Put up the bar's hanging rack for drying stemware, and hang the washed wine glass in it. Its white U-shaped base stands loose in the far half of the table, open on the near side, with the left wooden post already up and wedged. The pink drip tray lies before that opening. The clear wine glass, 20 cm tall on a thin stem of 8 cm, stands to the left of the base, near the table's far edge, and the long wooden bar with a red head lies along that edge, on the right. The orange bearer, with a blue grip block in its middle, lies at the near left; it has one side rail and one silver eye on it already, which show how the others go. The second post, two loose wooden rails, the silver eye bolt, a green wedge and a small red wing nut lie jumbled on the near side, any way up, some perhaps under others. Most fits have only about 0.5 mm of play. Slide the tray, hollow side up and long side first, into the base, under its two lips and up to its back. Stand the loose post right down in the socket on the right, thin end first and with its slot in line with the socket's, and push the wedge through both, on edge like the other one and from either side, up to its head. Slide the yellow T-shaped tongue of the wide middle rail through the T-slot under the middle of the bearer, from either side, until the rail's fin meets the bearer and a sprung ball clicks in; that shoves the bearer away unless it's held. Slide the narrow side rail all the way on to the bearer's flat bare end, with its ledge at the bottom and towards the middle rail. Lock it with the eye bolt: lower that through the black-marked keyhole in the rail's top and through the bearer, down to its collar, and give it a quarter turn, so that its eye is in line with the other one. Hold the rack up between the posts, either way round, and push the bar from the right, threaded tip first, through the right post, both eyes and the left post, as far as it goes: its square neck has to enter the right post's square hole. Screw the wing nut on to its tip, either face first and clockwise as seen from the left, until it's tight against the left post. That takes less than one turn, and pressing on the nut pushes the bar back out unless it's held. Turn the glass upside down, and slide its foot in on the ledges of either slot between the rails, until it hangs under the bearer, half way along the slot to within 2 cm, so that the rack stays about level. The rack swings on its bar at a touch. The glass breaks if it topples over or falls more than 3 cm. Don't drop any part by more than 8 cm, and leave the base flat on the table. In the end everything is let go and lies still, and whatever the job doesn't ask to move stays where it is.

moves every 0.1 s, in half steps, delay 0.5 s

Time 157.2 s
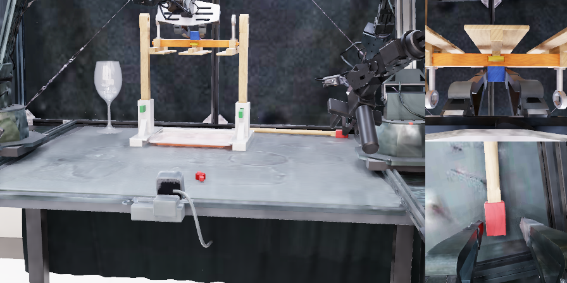C511 R593579685467594510530500595038 L490512660514544588401499517024

R496502495
hold
hold
hold
hold
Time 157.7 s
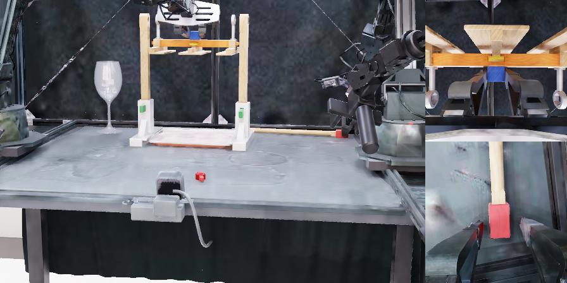C511 R592579683467594509529500596038 L490512660514544588401499516024

R502500501500502500462
R502500501500502500462
R502500501500502500476
R500500500500500500482
R500500500500500500482
R500500500500502500482
R499478497 L502500501
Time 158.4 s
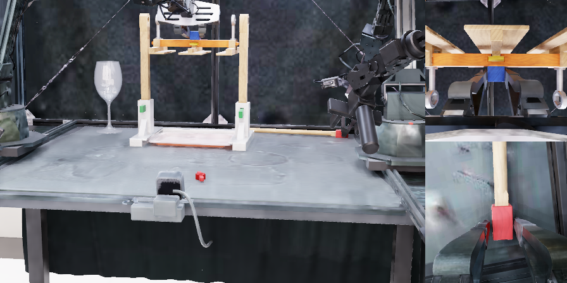C511 R592579683467594509528500596019 L490512660514544588401499516024

R500458493
R502430487
R504414483503498499490
R506410480
R511412473504498501490
R517416471504498501490
R522418464
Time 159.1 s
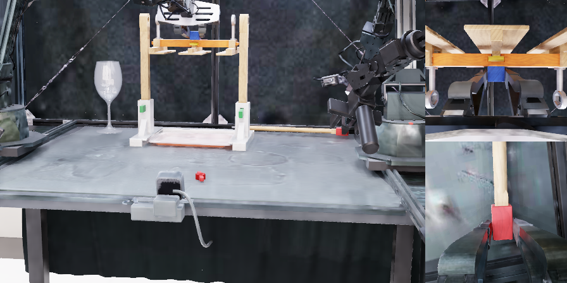C511 R592575682467594508529502596019 L490512660514544588401499516024

R519442472
R518444469500500500490
R522440464
R524430456500500500490
R520446470
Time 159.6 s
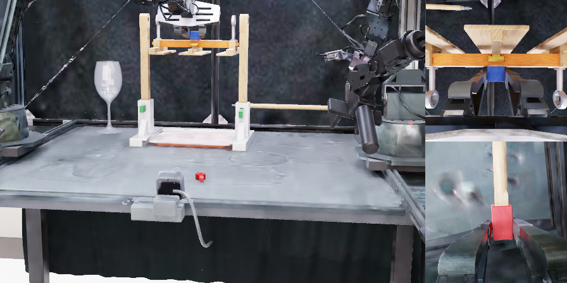C511 R593557675467594509526500597019 L490513660514544588401499517024

R520446470
R521440466500498500490
R524428461
R519442475
R521442473
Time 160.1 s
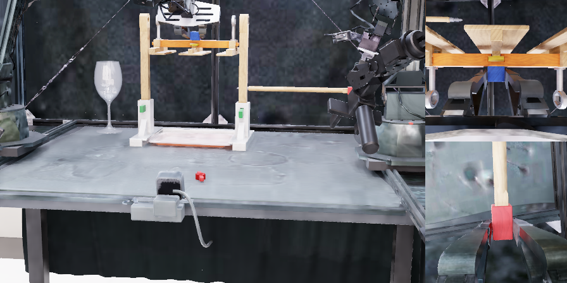C511 R596545667467594507524501597019 L491512660514544588401499517024

R521436468504498501490
R526426462
R519444475
R519444475502498501490
R521436468
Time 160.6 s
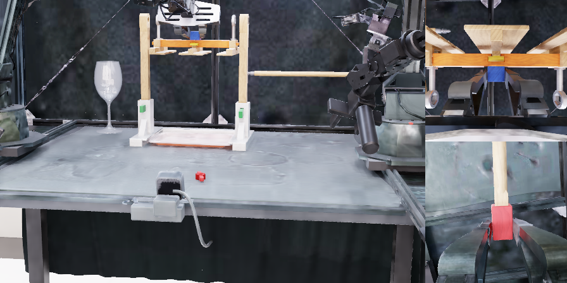C511 R600534659466594506523502597019 L491512660514544588401499517024

R524426461
R518446473
R514448476503498499490
R514448476
R512448475
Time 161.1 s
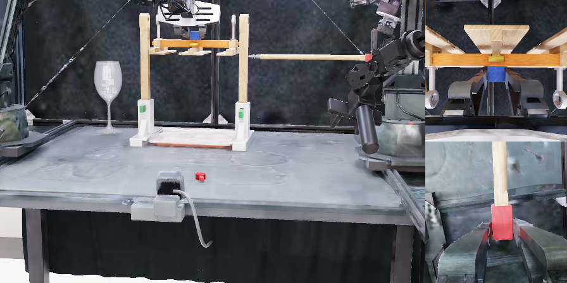C511 R603522651466594506521502598019 L491512660514544588401499517024

R513456480
R510464485500498500490
R509474489
R503478495
R499480497
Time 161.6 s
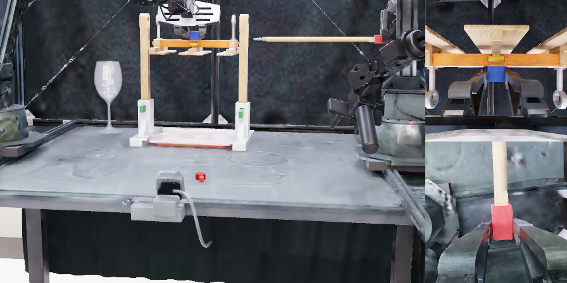C511 R606511644466594506520501598019 L491512660514544588401499517024

R497480498
R495480497
R494480498
R491482499
R493486503
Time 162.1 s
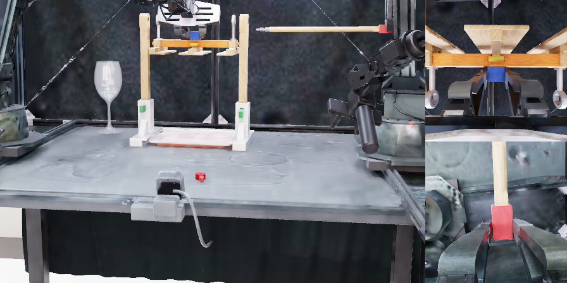C511 R607506640466594506519501598019 L491512660514544588401499517024

R497492505
R499494504
R499494504
R499494504
R499496504
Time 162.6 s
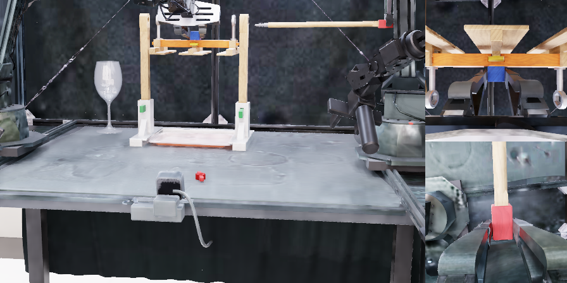C511 R606503639466594506520501598019 L491512660514544588401499517024

R499498504
R499498504
hold
hold
hold
hold
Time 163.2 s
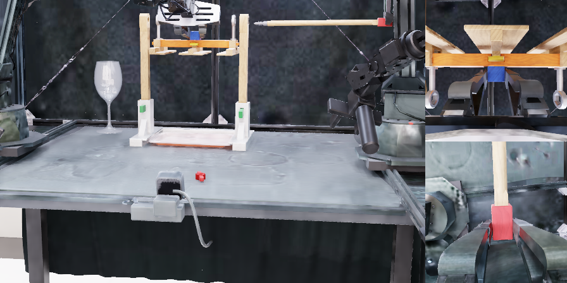C511 R606502639466594506519500598019 L491512660514544588401499517024

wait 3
R497496498 L499500502
R493490496 L498502503
R489492498
R487494498 L496502502
R484498502 L496502502
R484498502 L496502502
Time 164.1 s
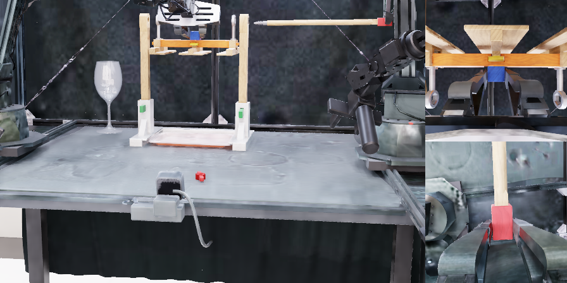C511 R606502640466594506520501598019 L491512660514544588401499517024

R484498502 L496502502
R483498501 L496502502
R487498501
R493500500
hold
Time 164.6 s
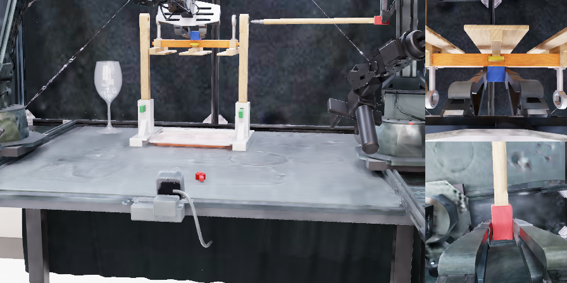C511 R603501640466594505519502598019 L491512660515544588401499517024

hold
hold
L500496500
L500496500
hold
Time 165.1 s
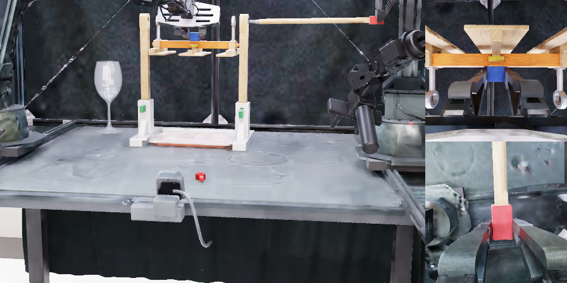C511 R601501640466594505519501598019 L490513660514544588401498517024

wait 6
R499498502 L500496500
R496496502 L500496500500498500490
R493494503
R491496503 L500496500
R491496503
R489496505
R491496506
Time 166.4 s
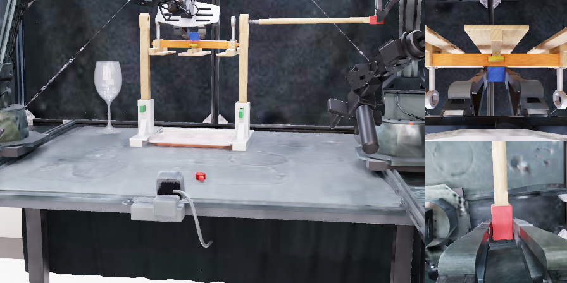C511 R600501640466594506520501598019 L490513660514544588401498517024

R491496506
R489496505
R487496506
R485496504 L503504499
R484496506 L503504499
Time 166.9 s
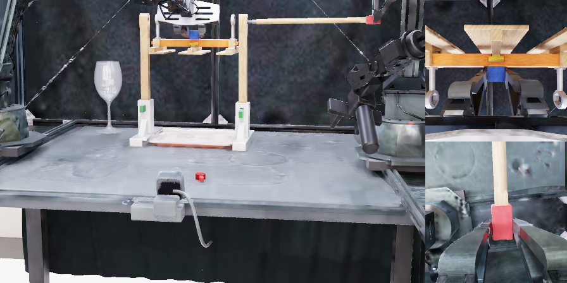C511 R598501640466594505520502598019 L490512660514544589401499516024

R488496507
R494496506 L500504500
R499496504 L500504500
R501496503
R502496504
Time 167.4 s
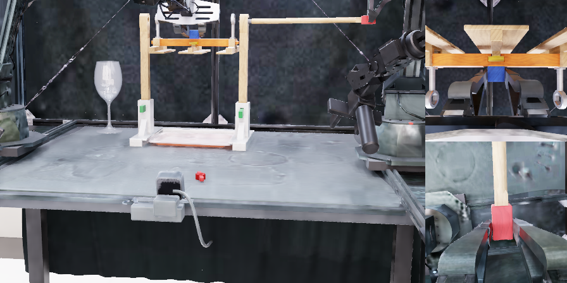C511 R595501640466594505519502598019 L490512660514544589401499516024

R502496504
R502496501
R502496501
hold
hold
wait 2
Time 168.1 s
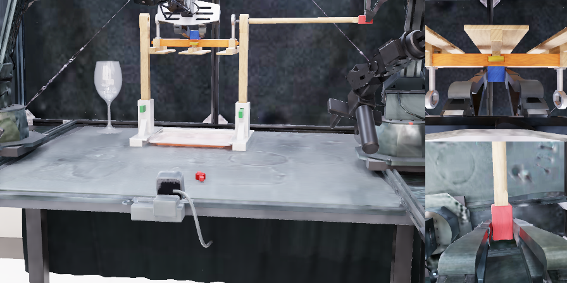C511 R594501641466594505519501598019 L490512660514544589401499516024

L500504500
L500504500
R497502501 L500504500
R493502503
R491502503
R489502502
R489502502
R489502502
R489502502
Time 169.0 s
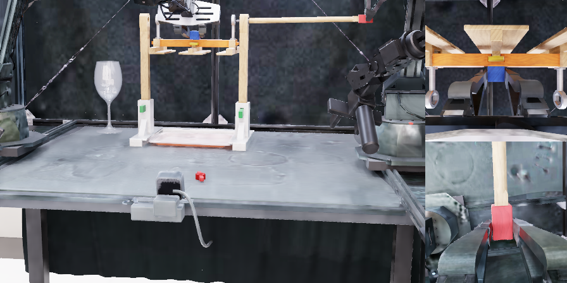C511 R594500641466594506519501598019 L490512660514544589401499516024

R489502502
R483500503
R481500504
R477500506
R472498506
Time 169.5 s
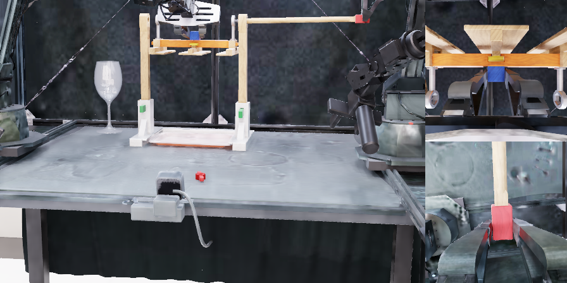C511 R592500641467594506519501598019 L490512660514544589401498516024

R500500500500500500490
R500500500500500500490
hold
hold
hold
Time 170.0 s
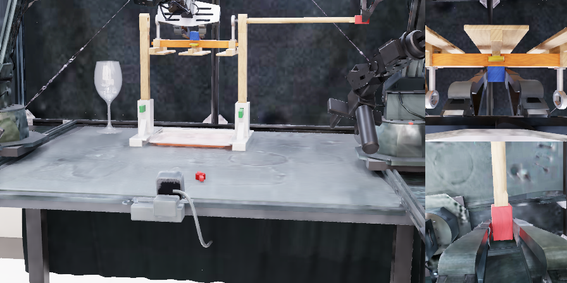C511 R590501642468594506520501598019 L490513660514544589401498516024

R503500499
R507500500501500503490 L499500502
R511500498
R514500497499500504490
R509500497
R504500498
hold
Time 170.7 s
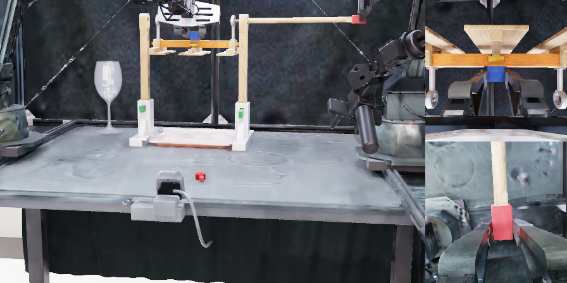C511 R590501642468594506520501598019 L490513660514544589401499516024

hold
hold
hold
hold
hold
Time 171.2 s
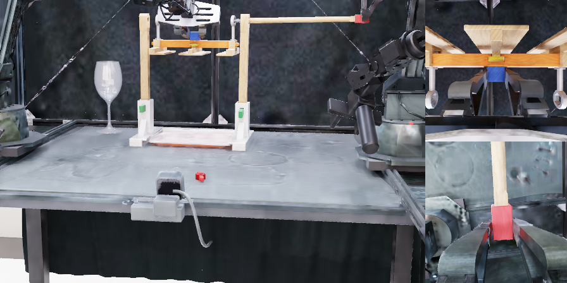C511 R592500641466594506520501598019 L490513660513544589401498516024

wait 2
R497502501
R494500501 L499498497
R493500500 L499500497
R492502502 L499500497
R490500501 L499500502
R489500502 L501500503
R489502502
R489500502 L501498503
R490500501 L500498500
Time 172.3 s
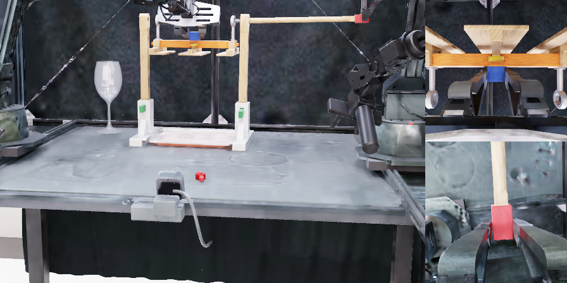C511 R592500642466594506520501598019 L490513660513544589401498516024

R489500502 L499496497
R486500503 L499498497
R483500503
R483500503 L499500497
R485500504 L500500500
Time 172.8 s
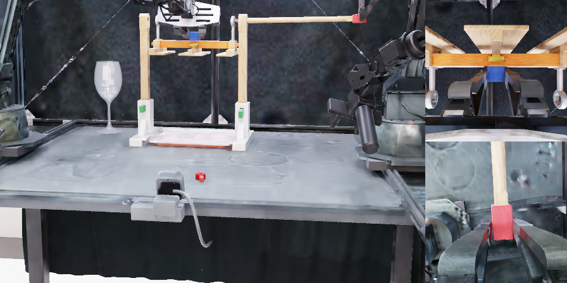C511 R590500642465594506520501598019 L490513660513544589401498516024

R485500504 L501500503
R488500504
R489500502 L501498503
R491498503 L499498502
R491498503 L499496497
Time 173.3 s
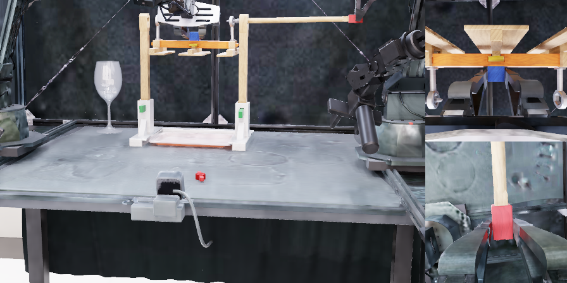C511 R588500642465594506520502598019 L490513660513544589401498516024

R491498503 L499498497
R491498503 L499500497
R489498505
R491498503 L500500500
R487498506
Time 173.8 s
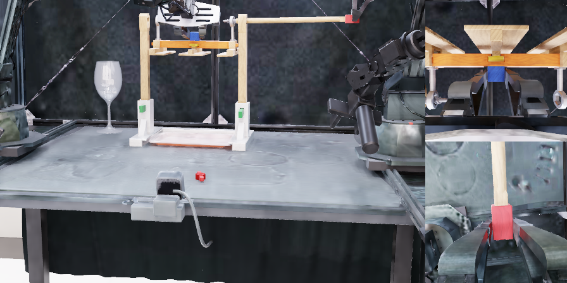C511 R586500642465594505520502598019 L490513661514544589401499516024

R482498505 L502498501
R481498504 L500498500
R482498505
R485496504
R486496503
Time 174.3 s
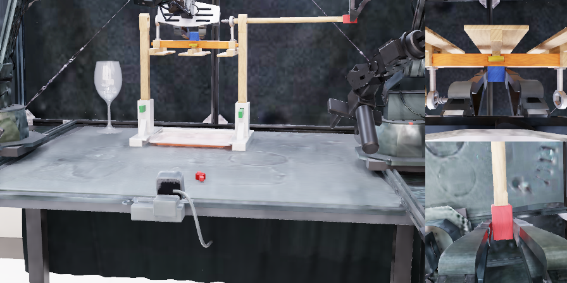C511 R585500643465594505520502598019 L490513661513544589401499516024

R488498504 L502498497
R489496502 L502498497
R489496502 L502498497
R489496502 L502498497
R489498502
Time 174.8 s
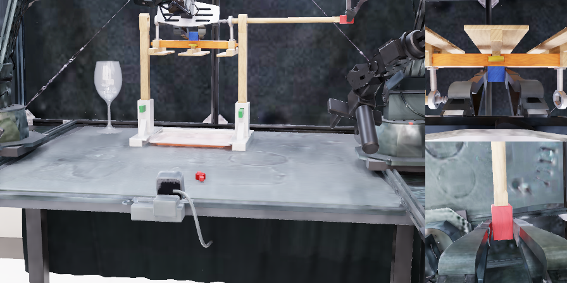C511 R583501643466594505521502598019 L490513661513544589401498515024

R489498502
R490498501
R496496499
R501498498 L502498501
R501498498
R507498497
R511498495
R511498495
R508498496
R505498496
R504498498
R502498497
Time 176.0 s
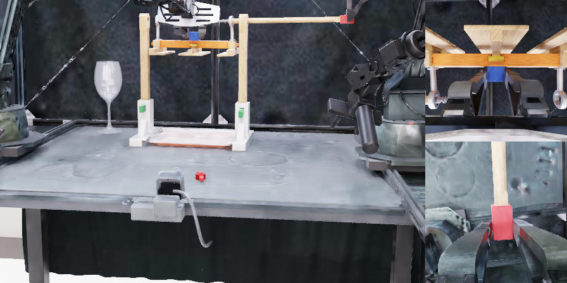C511 R584500643466594506520501598019 L490513661514544589401498516024

R504498498
hold
hold
hold
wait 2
L501498496497500501490
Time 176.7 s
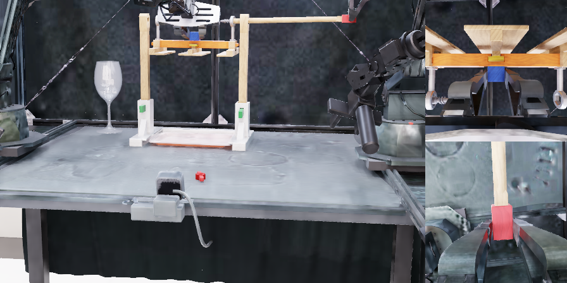C511 R585500643466594505520501598019 L490513661513544589401498516024

L500498493
R497502501 L499498494
R494500501 L500500493
R489500502 L502500497
R486500503 L503500499
R481500504
R479500506 L503498499
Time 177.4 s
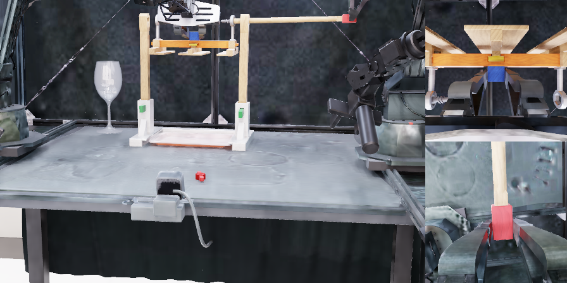C511 R585500643466594506520501598019 L490513661513545588401498515024

R485500504
R489500505
R493500503
R495500504
R495500504
